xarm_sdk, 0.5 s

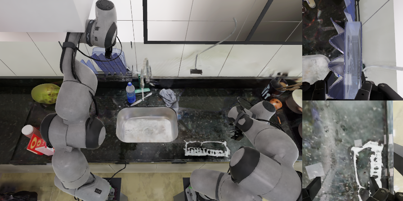R 328 -520 160, 2 12 -99, -99 14 0, 88. L 658 229 511, 24 15 -96, 97 -7 23, 52. Camera -103 9 1257, 52 -1 -86, 0 -100 1
right.set_servo_cartesian([328.0, -519.7, 160.4, 180.0, 7.1, -98.1])
right.set_gripper_position(850)
left.set_servo_cartesian([658.2, 229.3, 510.7, 166.6, -9.1, 88.1])
left.set_gripper_position(500)

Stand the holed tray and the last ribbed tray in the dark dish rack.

right.set_servo_cartesian([327.8, -519.8, 160.4, 179.9, 7.0, -98.1])
left.set_servo_cartesian([703.6, 229.9, 523.9, 164.9, -11.7, 93.6])
left.set_gripper_position(117)
